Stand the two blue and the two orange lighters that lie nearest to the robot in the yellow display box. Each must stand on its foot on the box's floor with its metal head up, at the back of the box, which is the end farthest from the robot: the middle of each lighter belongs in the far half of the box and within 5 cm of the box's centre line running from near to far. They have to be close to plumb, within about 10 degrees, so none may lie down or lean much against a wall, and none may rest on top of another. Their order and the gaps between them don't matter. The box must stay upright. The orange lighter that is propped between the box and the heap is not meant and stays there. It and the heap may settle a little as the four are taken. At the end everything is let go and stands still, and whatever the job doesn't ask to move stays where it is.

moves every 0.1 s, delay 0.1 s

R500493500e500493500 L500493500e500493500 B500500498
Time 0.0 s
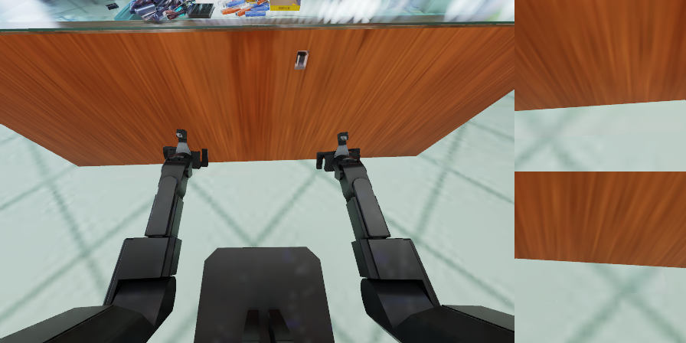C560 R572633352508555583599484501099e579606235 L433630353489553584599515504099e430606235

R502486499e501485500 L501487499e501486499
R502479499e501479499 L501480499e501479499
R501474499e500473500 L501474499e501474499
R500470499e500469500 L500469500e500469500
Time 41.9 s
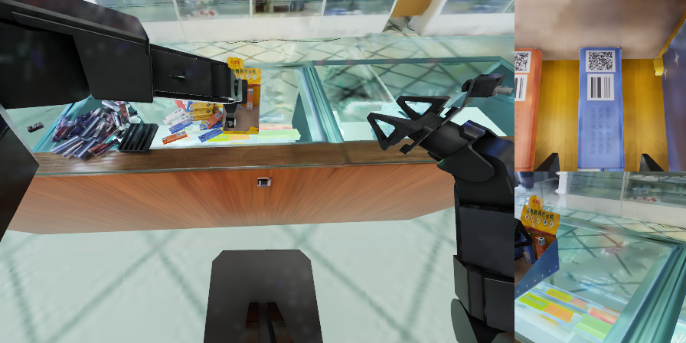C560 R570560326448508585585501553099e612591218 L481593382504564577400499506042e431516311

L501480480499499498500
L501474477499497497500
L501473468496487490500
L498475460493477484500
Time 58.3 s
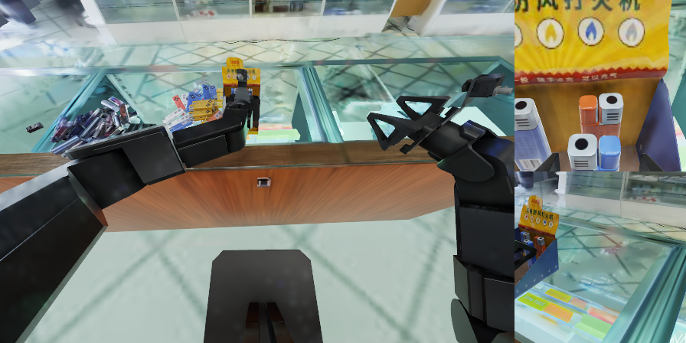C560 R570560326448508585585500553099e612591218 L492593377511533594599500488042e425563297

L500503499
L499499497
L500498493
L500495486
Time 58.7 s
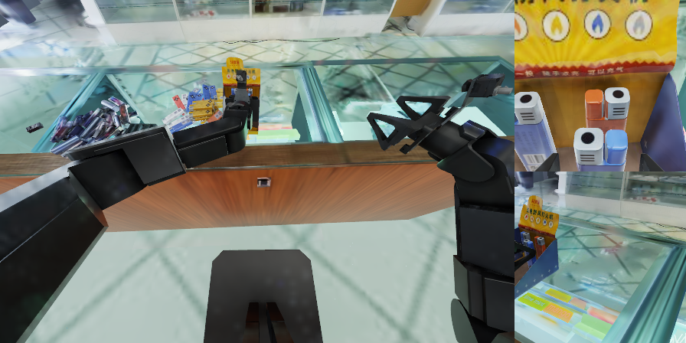C560 R570560326448508585585500553099e612591218 L492593377510534594599500490042e425563297

L502493480
L499489473500503500500
L494486469500504501500
L483481458497512503500
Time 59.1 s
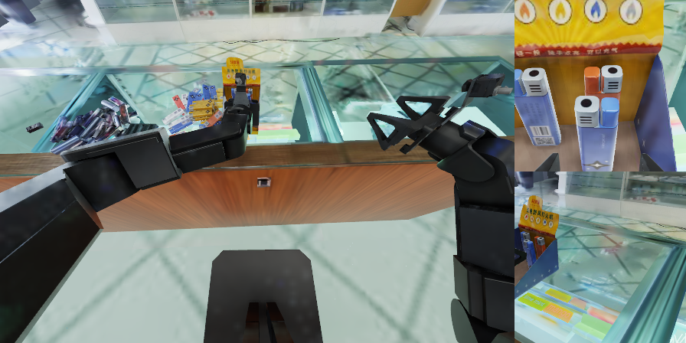C560 R570560326448508585585500553099e612591218 L491592369510536593599500489042e421562295

L473477449494520505500
L454473454493523507500e419456464
L448473464492524507500e421450454
L440480474492522507500
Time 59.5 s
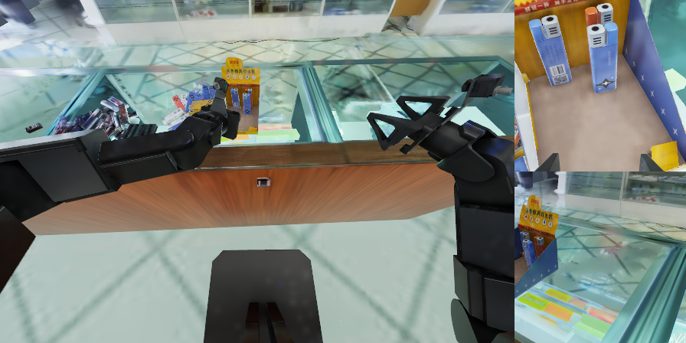C560 R570560326448508585585500553099e612591218 L477589348536552578590504456042e395548282

L434481483494520508500
L428485492494518508500
L424492498493516508500
L418499506494514509500
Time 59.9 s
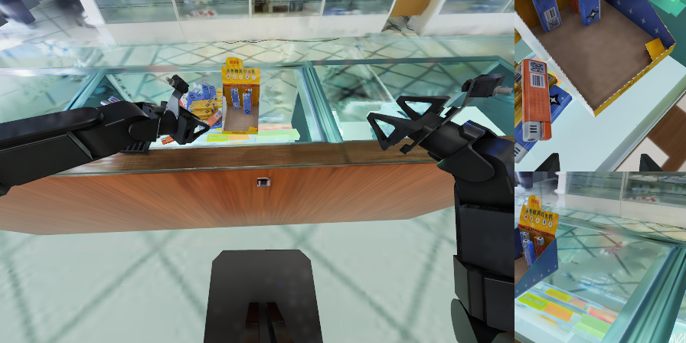C560 R570560326448508585585500553099e612591218 L459585339554563556570503429042e377531266

L417504508493513509500
L420511512493511509500e496492493
L424513515495509508500e502500503
L445518518497503506500
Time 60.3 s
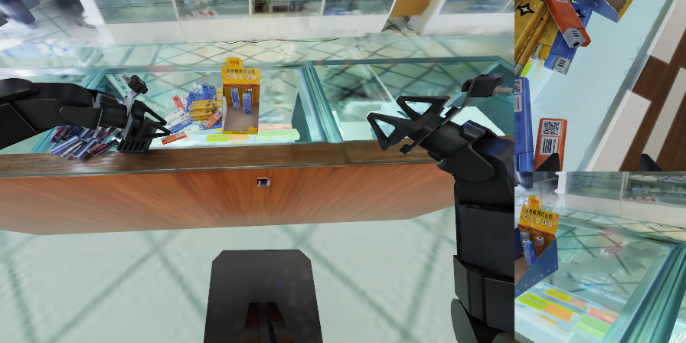C560 R570560326448508585585500553099e612591218 L432588338560573533548500412042e373524260

L469526517498500504500
L493521509
L500518505
L498510500
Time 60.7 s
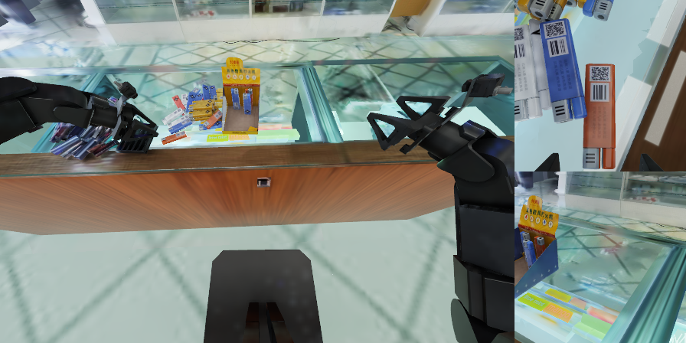C560 R570560326448508585585500553099e612591218 L422596343558576530546500411042e375527264

L498505499
L498502499
L498502499
L498502499
L498502499
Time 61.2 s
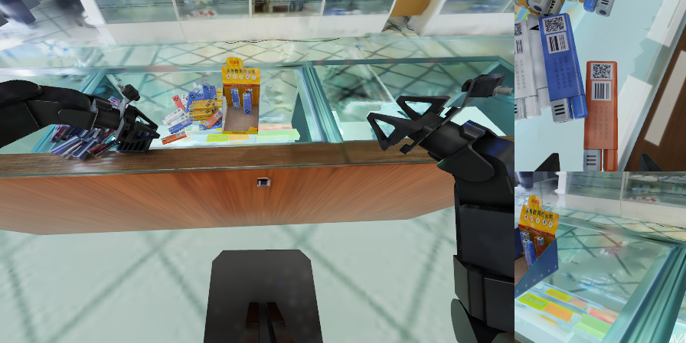C560 R570560326448508585585500553099e612591218 L422597343558576530546500411042e376527265

hold
hold
hold
hold
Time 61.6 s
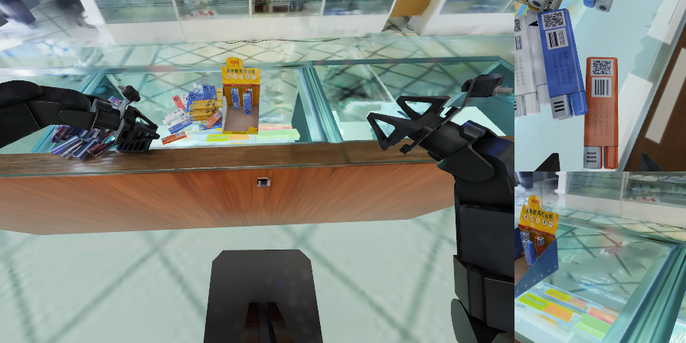C560 R570560326448508585585500553099e612591218 L421598343557576530546500411042e376528265

hold
L502506501
L503512501
L507518501499501500500
L507520502
L506516503
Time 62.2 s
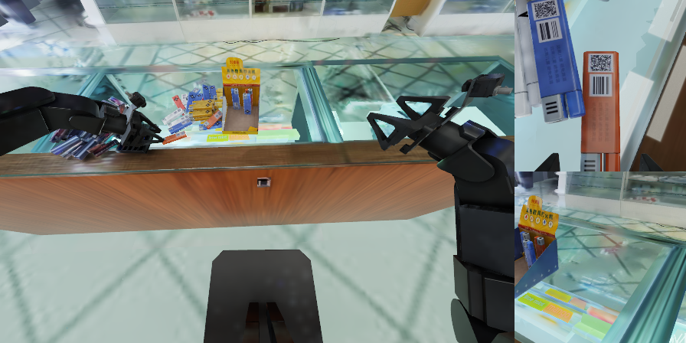C560 R570560326448508585585500553099e612591218 L423604344557577529545500411042e377530267

L505513501
L502507501
L501504501
hold
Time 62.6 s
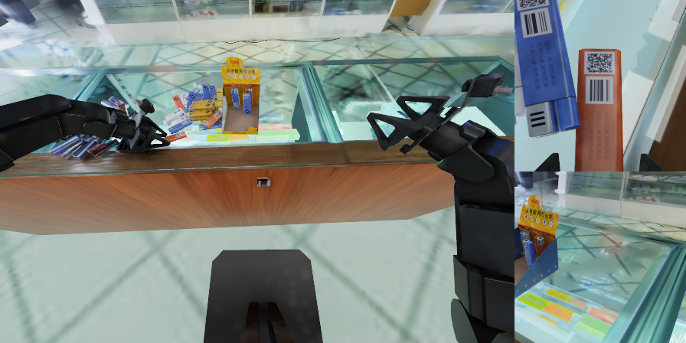C560 R570560326448508585585500553099e612591218 L424608344557577529545500411042e379532269

hold
hold
hold
L501499499500501500472
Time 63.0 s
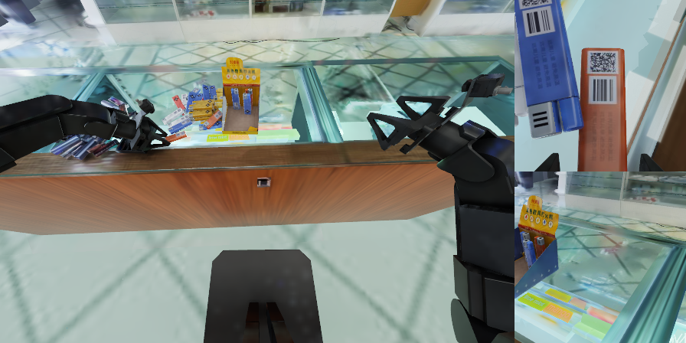C560 R570560326448508585585500553099e612591218 L424608344557577529546500411042e379533269

L501499500500501500472
L501499500500500500484
L500499501500500500491
L501498500500500500491
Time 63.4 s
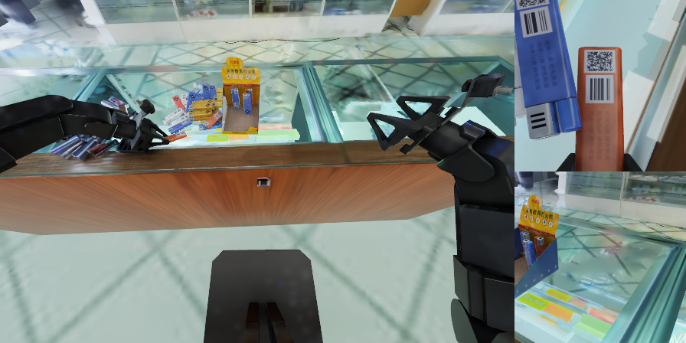C560 R570560326448508585585500553099e612591218 L424608344557577529545500411024e379533269

L500498500500500500491
L502498498
L502498497
L503498494
L504499491
L506498488
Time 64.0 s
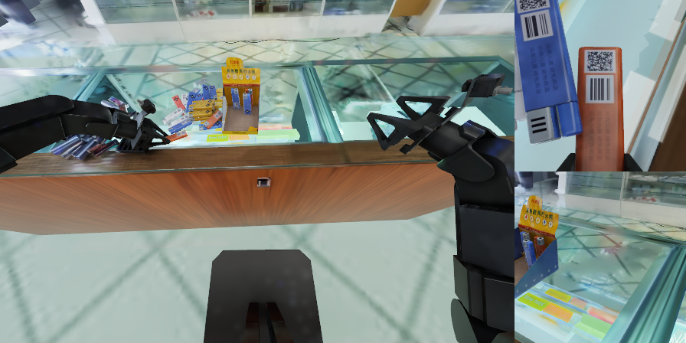C560 R570560326448508585585500553099e612591218 L425608344557577530545501411024e379533269

L504498487
L504497488
L504497488
L504493490
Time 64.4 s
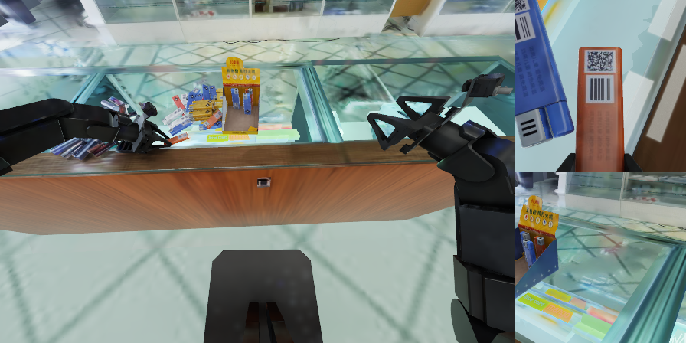C560 R570560326448508585585500553099e612591218 L427608341557577529545501411024e377532267

L502489491
L504477494
L506466496
L521453500507508506490
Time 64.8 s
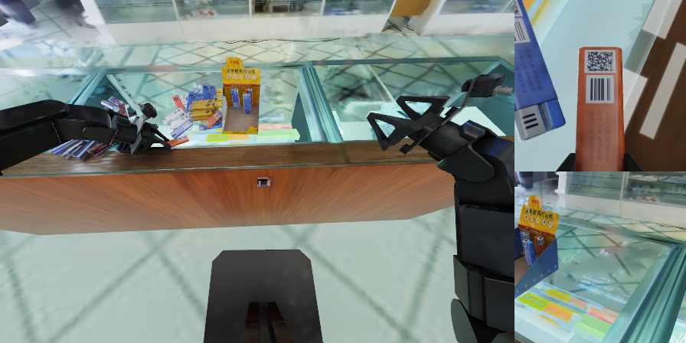C560 R570560326448508585585500553099e612591218 L428606337556578527545498411024e376531265

L534444503512515512490
L548447504516523516490
L550458506518526519490
L553469506517527519490e517499528
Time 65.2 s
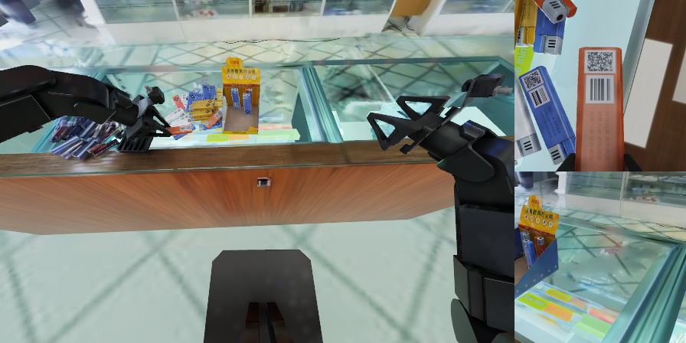C560 R570560326448508585585500553099e612591218 L439590339541587529520522405024e378525268

L550473507517528520490e520499531
L545477510517527520490
L542477512517527521490
L539483511516527522490
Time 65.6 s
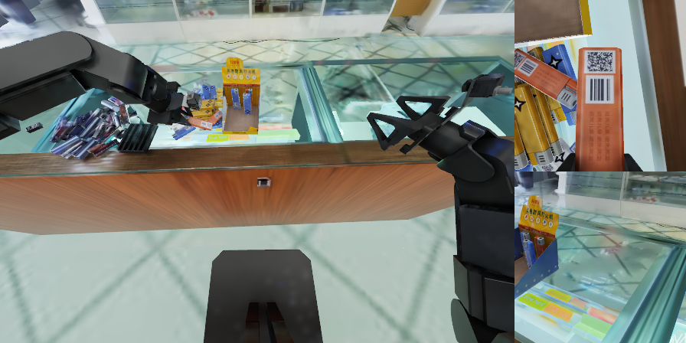C560 R570560326448508585585500553099e612591218 L453585343525590535479540411024e385525279

L537488511517528523490
L534490512516528522490
L533490512515527522490
L531491515516527523490
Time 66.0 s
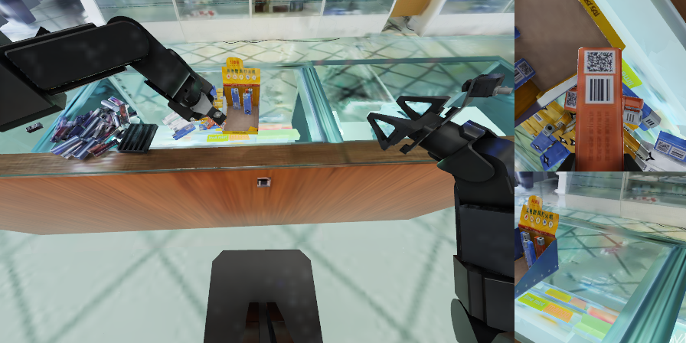C560 R570560326448508585585500553099e612591218 L465582349509587549434542438024e398522293

L531493515516528523490
L527496515515527523490
L523498518516527524490
L519501522514524523490
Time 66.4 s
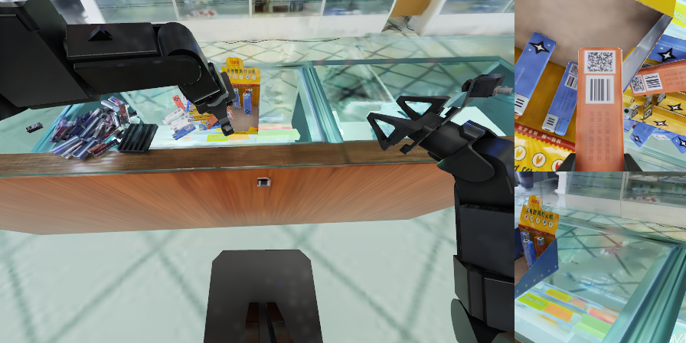C560 R570560326448508585585500553099e612591218 L475581358503574567405523478024e412515303

L515505524512522522490
L507510529509513514490
L496515531504503507490
L494512526502499503490
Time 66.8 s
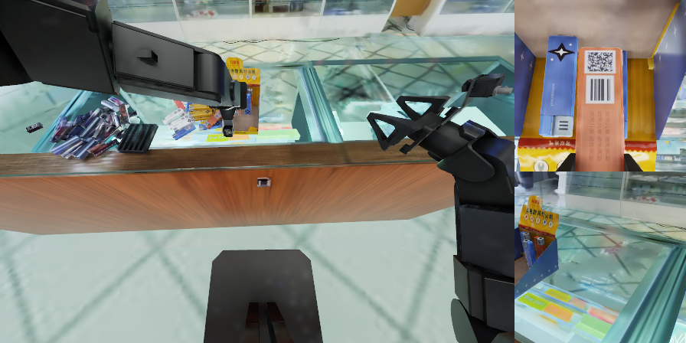C560 R570560326448508585585500553099e612591218 L482585368507565576400502507024e426508309

L494510518e504513503
L498506507e499511501
L500503501
L500496501
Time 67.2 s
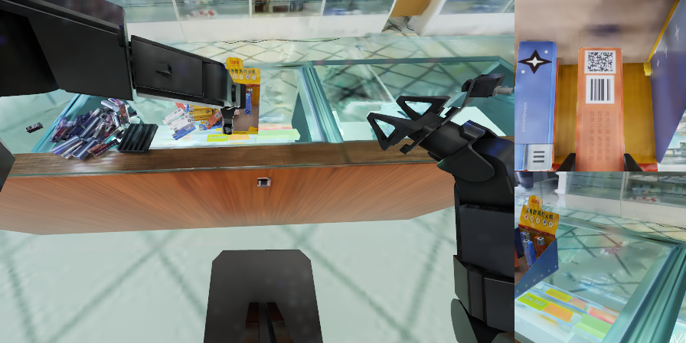C560 R570560326448508585585500553099e612591218 L481590373505564576400498507024e428511310

L500495502
L500494502
L500494502
L500496502
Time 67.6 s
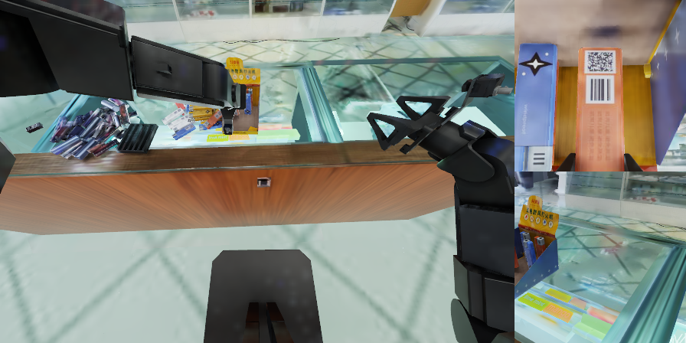C560 R570560326448508585585500553099e612591218 L481590373505565576400499507024e428511310

L499497501
L499498501
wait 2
L500504505
L500508510
L499510512
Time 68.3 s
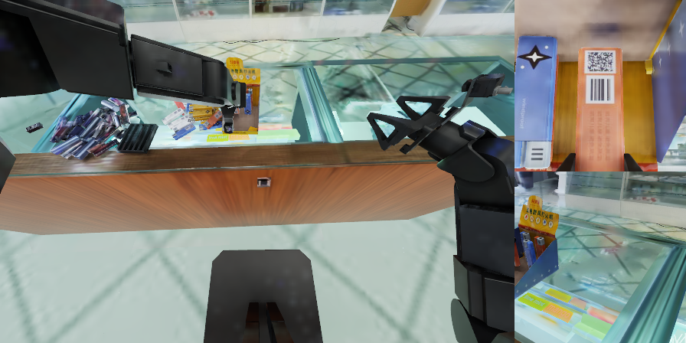C560 R570560326448508585585500553099e612591218 L481589375505564577400500506024e428512310

L500514508
L499513504e501513501
L499509502e498511500
L500506499499500499520
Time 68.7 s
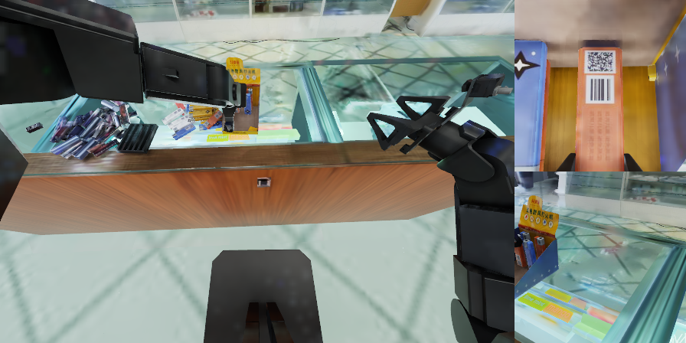C560 R570560326448508585585500553099e612591218 L481593378505564577400500506024e430514311

L500501500500501500520
L500501500501501501514
hold
L500502499
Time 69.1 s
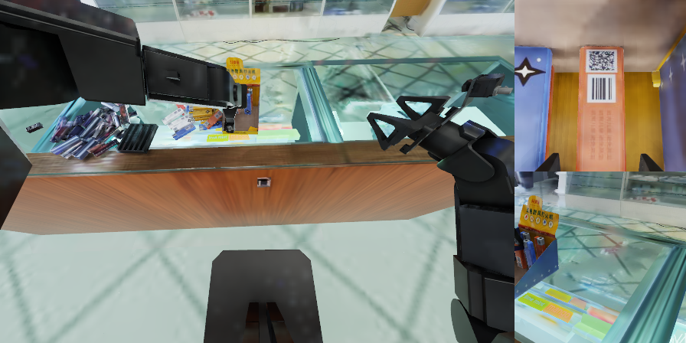C560 R570560326448508585585500553099e612591218 L481593378505564577400500507041e430516311

L499502498
hold
L500498496
L500495494
